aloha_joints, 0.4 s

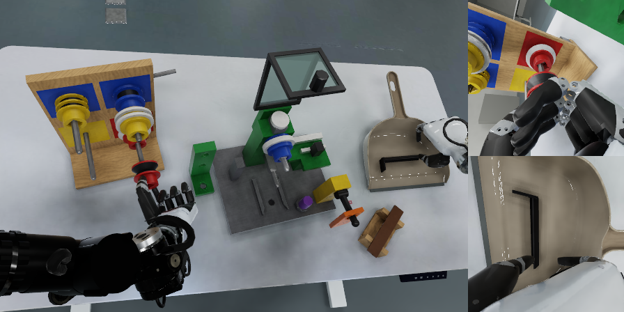R joints 41 -41 12 52 -114 -12 -14, 475 -429 67, 25 6 -97, 96 10 25, 30, tips -33 98 197, -38 153 215, -44 110 161, -64 116 153, -85 122 146. L joints -63 30 22 -104 -139 -32 -33, 371 229 104, 77 54 -35, -10 -44 -89, 36, tips 40 106 193, 43 175 206, 46 120 151, 68 124 144, 89 128 137. Camera 146 195 762, 39 -19 -90, -7 -98 18
[-1.098, 0.528, 0.381, -1.810, -2.433, -0.561, -0.573, 0.38, 0.040, 0.106, 0.193, 0.043, 0.175, 0.206, 0.046, 0.120, 0.151, 0.068, 0.124, 0.144, 0.089, 0.128, 0.137, 0.720, -0.710, 0.204, 0.911, -1.982, -0.216, -0.237, 0.31, -0.033, 0.098, 0.197, -0.038, 0.153, 0.215, -0.044, 0.110, 0.161, -0.064, 0.116, 0.153, -0.085, 0.122, 0.146]

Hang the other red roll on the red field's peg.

[-1.095, 0.531, 0.354, -1.723, -2.458, -0.481, -0.539, 0.20, 0.040, 0.106, 0.193, 0.043, 0.175, 0.206, 0.046, 0.120, 0.151, 0.068, 0.124, 0.144, 0.089, 0.128, 0.137, 0.720, -0.710, 0.204, 0.911, -1.982, -0.216, -0.237, 0.34, -0.033, 0.098, 0.196, -0.038, 0.152, 0.215, -0.044, 0.110, 0.161, -0.064, 0.116, 0.153, -0.085, 0.122, 0.146]
